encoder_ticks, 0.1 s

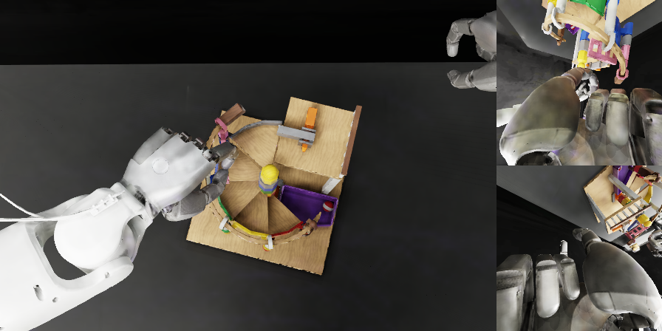R joints 101 -52 -16 70 -81 12 7, 583 -268 250, 2 26 -97, -100 6 0, 24, tips -48 -78 195, -44 -109 195, -26 -77 96, -8 -80 90, 10 -86 79. L joints 90 -65 -14 119 -101 -13 -15, 414 63 256, 22 -51 -83, 91 -19 36, 0, tips -40 91 186, -40 96 186, -25 79 99, -6 81 93, 14 87 84. Camera 260 33 1030, 20 0 -98, 2 -100 0
3199,1462,1864,2848,1127,2189,2128,24,-48,-78,195,-44,-109,195,-26,-77,96,-8,-80,90,10,-86,79,3067,1310,1891,3404,900,1900,1881,0,-40,91,186,-40,96,186,-25,79,99,-6,81,93,14,87,84

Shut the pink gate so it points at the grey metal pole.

3199,1462,1864,2848,1127,2189,2128,26,-48,-78,195,-44,-109,195,-26,-77,96,-8,-80,90,10,-86,79,3017,1280,1907,3424,932,1861,1825,0,-40,91,186,-40,96,186,-25,79,99,-6,81,93,14,87,84
